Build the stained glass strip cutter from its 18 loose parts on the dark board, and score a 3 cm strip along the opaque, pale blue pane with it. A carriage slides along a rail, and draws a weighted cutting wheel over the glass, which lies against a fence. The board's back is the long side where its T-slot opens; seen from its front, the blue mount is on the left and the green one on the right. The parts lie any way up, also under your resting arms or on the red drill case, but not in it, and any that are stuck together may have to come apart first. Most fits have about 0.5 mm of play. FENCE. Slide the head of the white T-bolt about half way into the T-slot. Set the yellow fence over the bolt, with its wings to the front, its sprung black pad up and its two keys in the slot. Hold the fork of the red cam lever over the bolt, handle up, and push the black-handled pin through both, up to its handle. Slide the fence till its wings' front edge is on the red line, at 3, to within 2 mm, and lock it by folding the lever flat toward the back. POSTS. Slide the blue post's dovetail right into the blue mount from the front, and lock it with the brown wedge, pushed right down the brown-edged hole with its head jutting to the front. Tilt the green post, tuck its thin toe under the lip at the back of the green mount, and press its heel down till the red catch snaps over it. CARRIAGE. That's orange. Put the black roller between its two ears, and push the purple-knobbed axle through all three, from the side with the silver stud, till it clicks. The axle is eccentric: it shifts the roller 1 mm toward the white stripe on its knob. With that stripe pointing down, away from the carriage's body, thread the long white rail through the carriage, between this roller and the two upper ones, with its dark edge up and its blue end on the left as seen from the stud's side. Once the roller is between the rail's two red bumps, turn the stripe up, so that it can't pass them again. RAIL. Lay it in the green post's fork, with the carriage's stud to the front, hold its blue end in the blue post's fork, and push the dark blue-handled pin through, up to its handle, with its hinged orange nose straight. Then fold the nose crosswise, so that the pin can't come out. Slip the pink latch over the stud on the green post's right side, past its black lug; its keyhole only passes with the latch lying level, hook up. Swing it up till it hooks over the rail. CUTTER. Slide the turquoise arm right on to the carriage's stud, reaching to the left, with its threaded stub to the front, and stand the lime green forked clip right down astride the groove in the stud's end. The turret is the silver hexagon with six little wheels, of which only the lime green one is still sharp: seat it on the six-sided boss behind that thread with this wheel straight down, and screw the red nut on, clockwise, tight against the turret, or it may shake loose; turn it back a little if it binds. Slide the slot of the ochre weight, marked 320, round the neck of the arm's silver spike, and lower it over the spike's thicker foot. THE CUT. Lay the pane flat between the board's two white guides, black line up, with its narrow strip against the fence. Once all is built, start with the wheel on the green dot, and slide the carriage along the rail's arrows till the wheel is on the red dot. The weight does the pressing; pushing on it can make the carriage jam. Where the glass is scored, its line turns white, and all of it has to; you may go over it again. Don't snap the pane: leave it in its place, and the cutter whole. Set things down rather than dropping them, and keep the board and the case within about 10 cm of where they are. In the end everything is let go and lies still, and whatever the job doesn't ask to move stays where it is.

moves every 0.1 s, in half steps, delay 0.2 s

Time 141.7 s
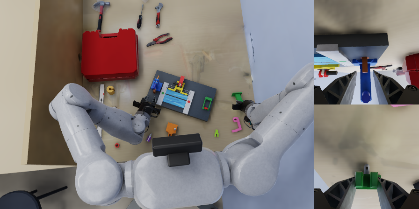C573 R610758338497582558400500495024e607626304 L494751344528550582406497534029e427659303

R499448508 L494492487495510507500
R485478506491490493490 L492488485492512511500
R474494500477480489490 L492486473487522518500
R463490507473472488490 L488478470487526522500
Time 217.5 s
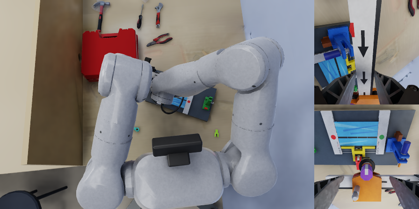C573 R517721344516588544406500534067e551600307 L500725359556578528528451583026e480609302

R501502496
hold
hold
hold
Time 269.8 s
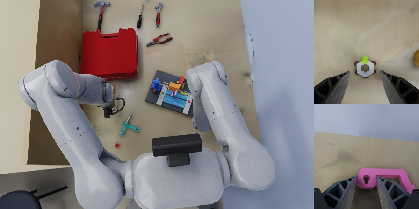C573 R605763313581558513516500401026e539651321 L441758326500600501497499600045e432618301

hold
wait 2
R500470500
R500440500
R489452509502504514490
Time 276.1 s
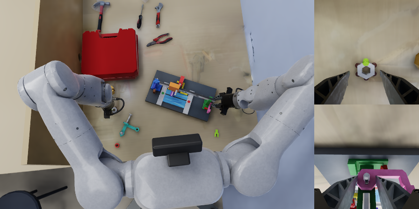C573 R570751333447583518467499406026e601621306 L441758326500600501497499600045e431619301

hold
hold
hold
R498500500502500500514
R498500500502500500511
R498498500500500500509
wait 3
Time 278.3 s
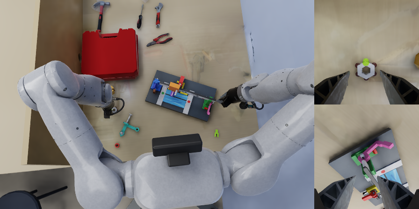C573 R574731331462592514427480435031e595599295 L441758326500600501497499600045e431619301

R493486493490532488500
R491494491490532486500
R490500488492530487500
R488508486491530489500
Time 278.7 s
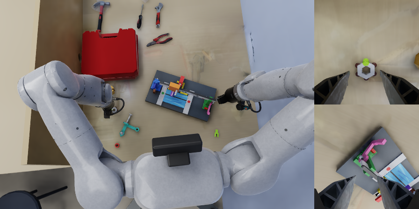C573 R573728330474595514411482458031e591594293 L441758326500600501497499600045e431619301

R488512484493532489500
R487520480493534489500
R483526475495534489500
R482534473495534491500
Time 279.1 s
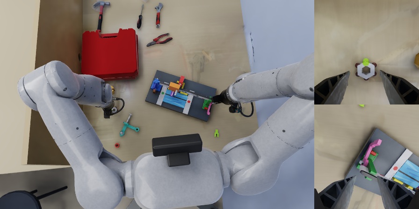C573 R571730328486598514402488482031e587593294 L441758326500600501497499600045e431619301

R482538471495534493500
R482540473497532493500
R482536473499526496500
R485530476499520496500
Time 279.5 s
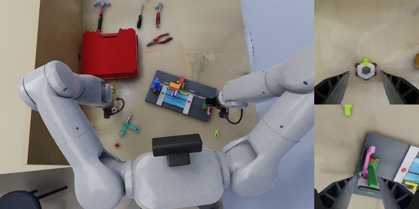C573 R569736324496599515400495508031e585597300 L441758326500600501497499600045e431619301

R492518485498512498500
R493516489498510500500e510520512
R495516489500512498500
R493516489500512498500
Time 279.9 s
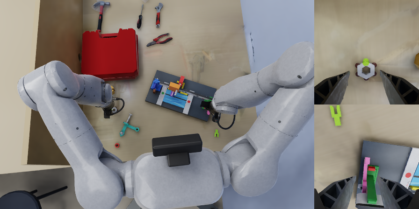C573 R566741320501599515402498521031e585602305 L441758326500600501497499600045e431619301

R493514489498510498500
R493512491498508500500
R495512493500508500500
R497512493500510498500
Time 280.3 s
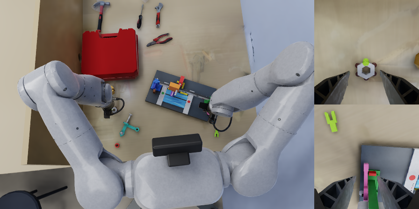C573 R565744318504599515404499528031e586606307 L441758326500600501497499600045e431619301

R497510495500508498500
R498504498
hold
hold
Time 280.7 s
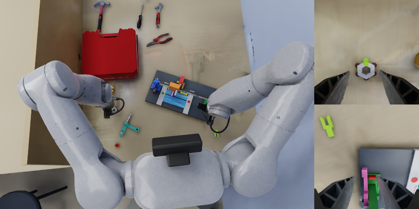C573 R564745317505599515406500533031e586608309 L441758326500600501497499600045e431619301

hold
R504510501498498500500
R504516503
R504518503500496498500
R502512500
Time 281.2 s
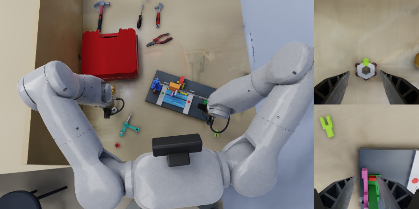C573 R564747318505599514406500533031e586609309 L441758326500600501497499600045e431619301

R502510500
R501512504500496500500
R501514504
R504514501498496500500
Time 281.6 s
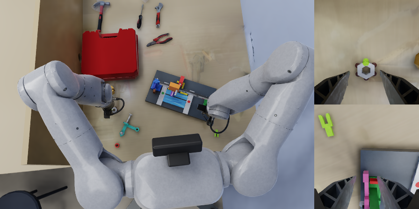C573 R565749318506599515405501531031e585611311 L441758326500600501497499600045e431619301

R502510500
R504504501500500498495
R502502502500500500495
R500500500500500500494
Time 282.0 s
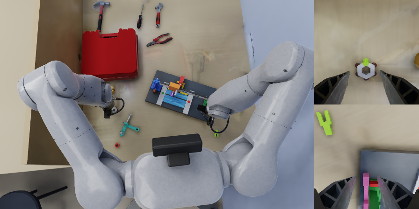C573 R565751318506599514404501529030e585613312 L441758326500600501497499600045e431619301

R500500502500500500494
R500500500500500500494
R500500500500500500494
R500500502500500500494
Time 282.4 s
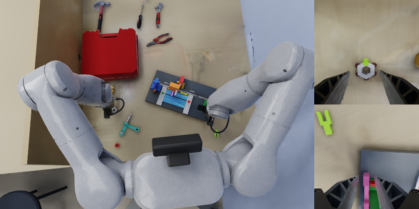C573 R565751318506599514404501529022e585613312 L441758326500600501497499600045e431619301

R500500500500500500494
R500500500500500500494
R500500500500500500495
R500500500500500500495
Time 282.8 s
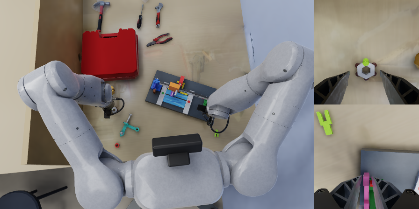C573 R565751318506599514404501529013e585613312 L441758326500600501497499600045e431619301

R500500500500500500495
R500500500500500500495
R500500500500500500495
R500500500500500500495
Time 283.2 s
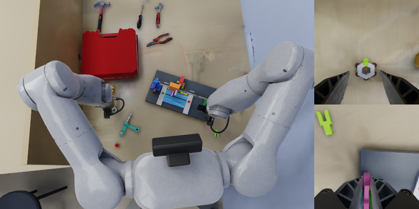C573 R565751318506599514404501529008e584613312 L441758326500600501497499600045e431619301

R500500500500500500507
hold
hold
hold
R497486504498504502500
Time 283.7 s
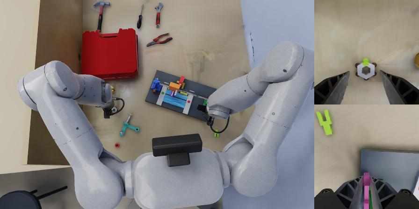C573 R565751318506599514404501529008e585612311 L441758326500600501497499600045e431619301

R495472507495510505500
R500462514493508505500
R505460519491504505500
R508460527492502503500
R511460534493502503500
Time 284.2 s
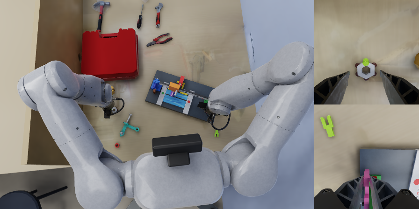C573 R565746319503600508406500533008e587608308 L441758326500600501497499600045e431619301

R514466540493500503500
R516470547493502503500
R517478551493502503500
R519484551493502503500
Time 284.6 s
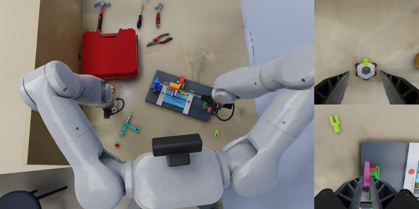C573 R566739323500600500406500533008e588603304 L441758326500600501497499600045e431619301

R519492551493502503500
R518496547494502501500
R515502538496500501500
R512506532496500501500
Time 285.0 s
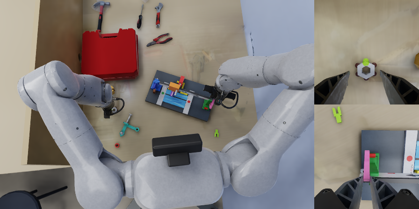C573 R569736332498600494406500533008e589604304 L441758326500600501497499600045e431619301

R507506519
R506506515498500502500
R504506513496500501500
R504506513
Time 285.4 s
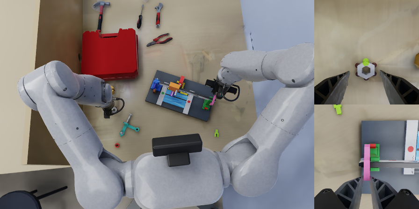C573 R571737337497600491406500533008e588606306 L441758326500600501497499600045e431619301

R505506511498500500500
R505506511496500501500
R503506508
R503506508
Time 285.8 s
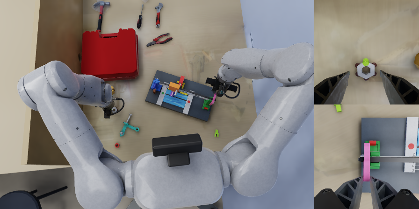C573 R572738339496599488406500533008e588608308 L441758326500600501497499600045e431619301

R503506508498500500500
R503506507
R502504502
hold
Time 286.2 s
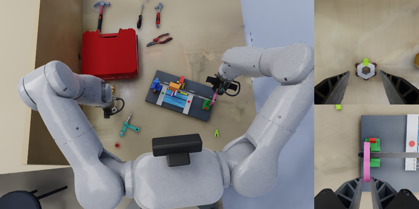C573 R573738341495599487406500534008e588610309 L441758326500600501497499600045e431619301

hold
hold
R500500500500500500522
R500500500500500500522
R502480502500500500514
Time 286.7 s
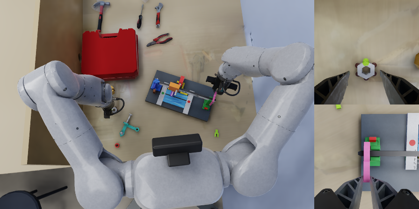C573 R573739341496599487406500534012e588610309 L441758326500600501497499600045e431619301

R501460504
R503450508
R505448511
R478476495506488503506
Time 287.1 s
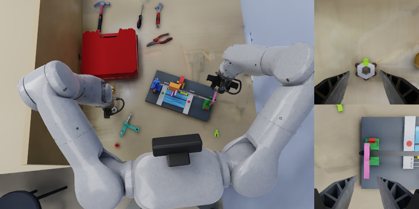C573 R573733342495599486406500534030e588607307 L441758326500600501497499600045e431619301

R450504481511478506506
R445512472509480505500
R445512474509478505500
R437514473511474506500
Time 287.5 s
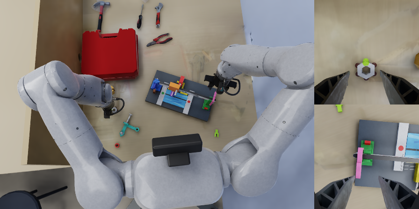C573 R568731340495599491403497525035e588604305 L441758326500600501497499600045e431619301

R445514472507480505500
R448516470507480505500
R439518471511474508500
R446514470507478507500
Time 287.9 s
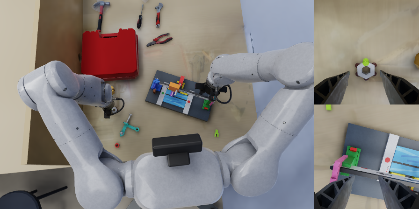C573 R557734336493600498401493509035e586604305 L441758326500600501497499600045e431619301

R448514470507480505500
R440518469511476506500
R446516468509478505500
R448516468508478503500
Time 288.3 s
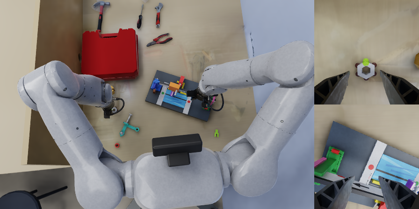C573 R546737331488599505401489492035e583605307 L441758326500600501497499600045e431619301

R440518469509474505500
R448516470507478505500e481518518
R450516469507478505500e479522519
R442518468511476506500
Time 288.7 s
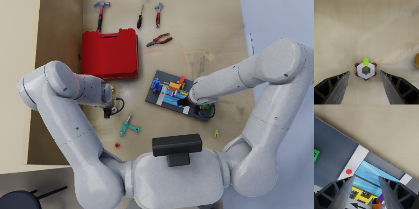C573 R535740326484598510404487475035e577607311 L441758326500600501497499600045e431619301

R450518469508478503500
R450518467508478503500
R442518470512476504500
R450516467508478503500
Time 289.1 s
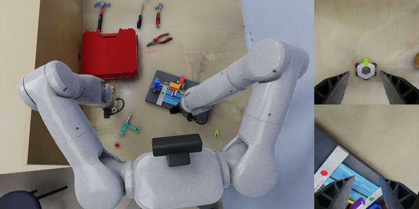C573 R524743321479597515410486460035e571611315 L441758326500600501497499600045e431619301

R448518468508478503500
R442520468511474506500
R448518470507478505500
R452518471508478503500
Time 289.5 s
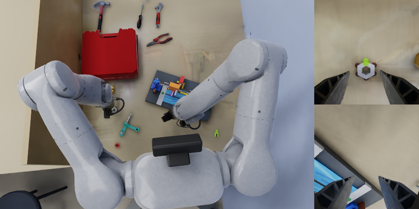C573 R513747316473594518418487445035e562616318 L441758326500600501497499600045e431619301

R441518474512474504500
R450518471510478503500
R447518472510478503500
R442518470512476504500
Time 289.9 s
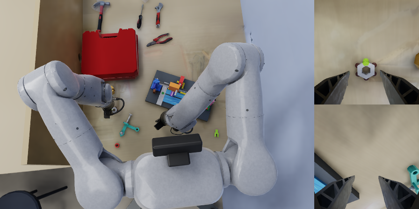C573 R502750311466592520428489431035e551621319 L441758326500600501497499600045e431619301

R447516472509478505500
R450518471509478505500
R449518475512478504500e464536497
R449516473510478503500e474536500
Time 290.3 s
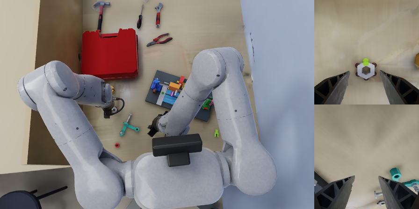C573 R491753305460589521440492420035e540626319 L441758326500600501497499600045e431619301

R470510484504490503500
R477508489504492501500
R475508490504490501500
R473508488504488503500e501526506
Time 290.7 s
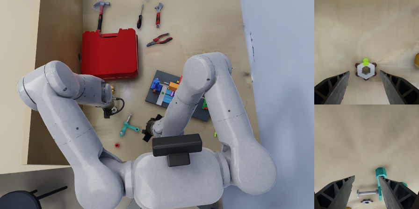C573 R483756301456587521450496414035e535632318 L441758326500600501497499600045e431619301

R479506491504490503500e513530510
R487506494502496502500
R486504496
R486504496504496501500
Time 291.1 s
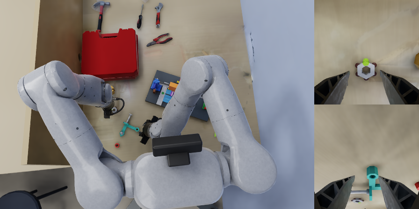C573 R479757299453586520457498410035e534636319 L441758326500600501497499600045e431619301

R487504494504494501500e511522508
R489504494502494500500e519526511
R492504499
R495502503
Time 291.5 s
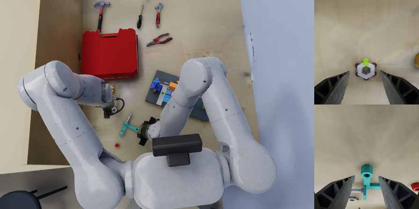C573 R476758298452585520461500408035e534638319 L441758326500600501497499600045e431619301

hold
hold
hold
hold
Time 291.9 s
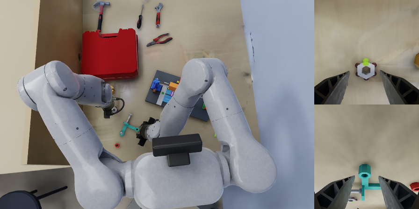C573 R475758298451585520460499408035e535640319 L441758326500600501497499600045e431619301

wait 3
R495506503
R493512505
R494514501
R498510498e515524506
R496510497e519526507
R496510501
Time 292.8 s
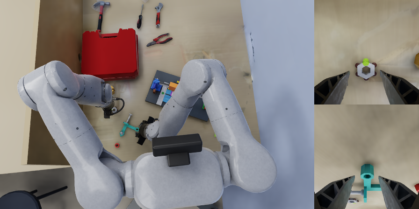C573 R474760299452585521460500408035e535642320 L441758326500600501497499600045e431619301

R493512503
R493512503
R498508500502500500465
R501504496502498500465e508512503
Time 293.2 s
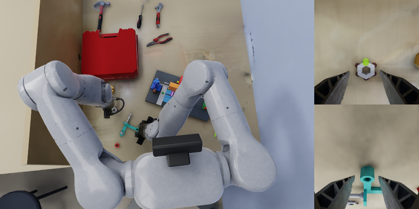C573 R473762300452585521460499408035e538645320 L441758326500600501497499600045e431619301

R501502494500498500479e510510503
R503504494498500500481
R503502496498500500481
R503502496498500500481
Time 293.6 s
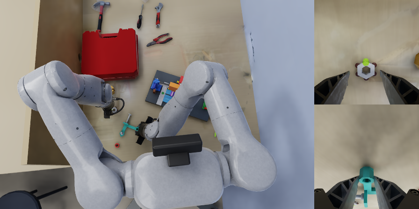C573 R473762300451584522460500408020e538646321 L441758326500600501497499600045e431619301

R503502496
R503502496
R503502496
R503502496
R503502496
R503502496
R503502496
R503502496
R503502496
R503502496
R503502496
R503502496
R503502496
R516486498500490500490 L500512500
R530470500500480500490 L500524502
R542474514502474500490 L502530502500498500500
R548488519502472500490 L504530503
R554498520502470498490 L502518500498498500460
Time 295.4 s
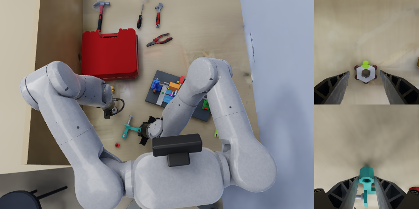C573 R477759298449585515470499405020e541642321 L441761326500600501496499600046e431621302

R554496520502468500490 L502506500498500500460
R554496520502470500490 L502500502500500500467
R552496519502470500490 L502500500500500500470
R550496515502470500490 L502500500500500500470
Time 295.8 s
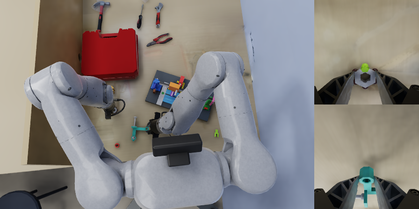C573 R487759300447585502493498400020e546635322 L441764326500600500495500600030e432624303

R552498519504470501490 L502500500500500500470
R552498519504470501490
R550498519502470500490
R550498519502468500490
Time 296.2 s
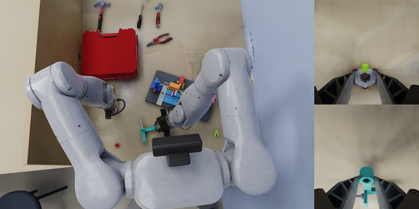C573 R498759301448585490517498401020e549630322 L441764326500600500495500600030e432624303

R550498519504468501490
R548498519502470500490e516490500
R542498516502474500490e516494500
R530498516502484502490
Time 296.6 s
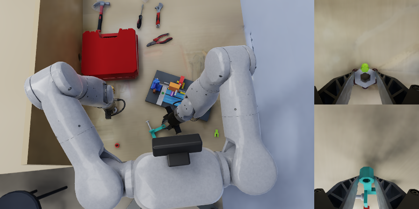C573 R508759302452585477540498408020e550627321 L441764326500600500495500600030e432624303

R523502511502486502490
R519506509502486502490
R515508506500490500490
R513508506500492500490
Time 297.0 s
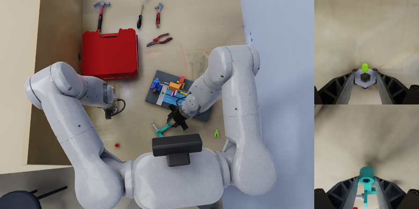C573 R515759304455584471552499415020e552627321 L441764326500600500495500600030e432624304

R509506505502492500490
R507504505500494500490
R502504502
R499506504
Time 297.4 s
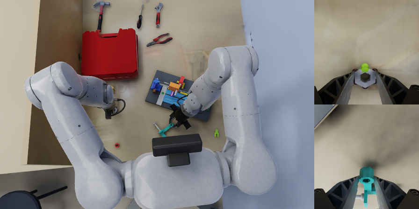C573 R517761304457585469557499418020e552628322 L441764326500600500495500600030e432624304

R498508502
R498508502
R498504502
R498502502
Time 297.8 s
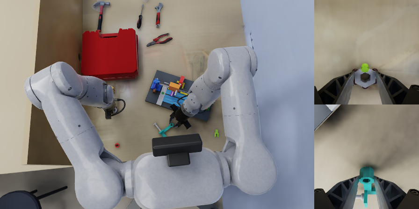C573 R518762304457584468558498418020e552629322 L441764326500600500495500600030e432624303

hold
R499502504
R499502504
R498502502
hold
R497502504
R499502504
R500502502
hold
R497502504
R497502504
L500482500
L500464500
L515440492502484500490
L533426482502468502490
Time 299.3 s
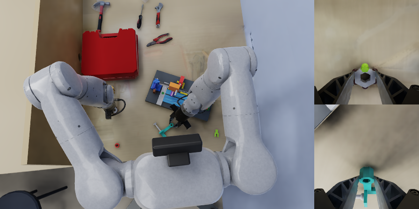C573 R518762304457584468558499418020e552630322 L442760326501600500495500600030e432620302

L547422478500464500490
L547424480500466498490
L545438480502466498490e504450468
L547448482502466498490e508460475
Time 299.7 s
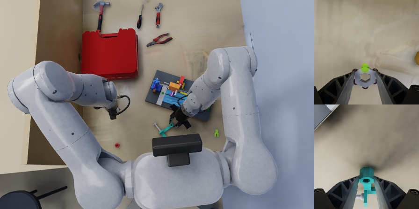C573 R518762304457584468558499418020e552630322 L448748321499600499473501596030e431611297

L546462478500466500490
L547468478502464500490
L548476476500464500490
L548480476500466500490
